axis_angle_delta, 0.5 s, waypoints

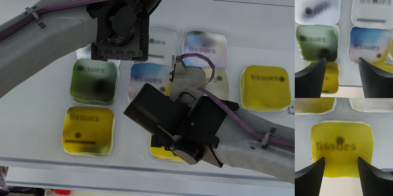R 207 -74 72, 49 -6 -87, -7 -100 3, 55. L 348 46 149, 44 1 -90, 0 -100 -1, 55. Camera 18 9 705, 39 -3 -92, 2 -100 4

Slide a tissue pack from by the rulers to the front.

right position: -0.3 5.6 -1.8; rotation: 0.27 0.90 0.33 6.1; gripper: 5.5
left position: -0.8 8.3 4.3; rotation: -0.08 0.27 -0.96 4.7; gripper: 5.5
